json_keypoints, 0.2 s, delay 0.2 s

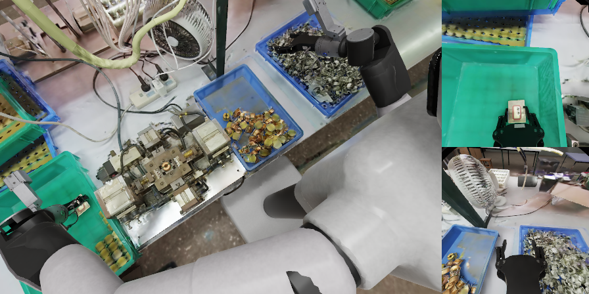R 466 -229 129, 80 10 -59, 14 -99 2, 70. L 409 661 -22, 31 6 -95, 18 -98 0, 47. Camera 110 279 736, 26 -17 -95, -55 -83 0
{"right": {"points": [370.5, -241.1, 200.1, 459.9, -183.9, 128.2, 472.9, -273.3, 129.9]}, "left": {"points": [371.5, 653.6, 91.4, 415.1, 627.7, -22.4, 403.3, 693.8, -22.2]}}

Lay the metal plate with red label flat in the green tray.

{"left": {"points": [371.4, 653.4, 91.1, 415.8, 622.4, -22.8, 402.1, 698.6, -22.5]}}
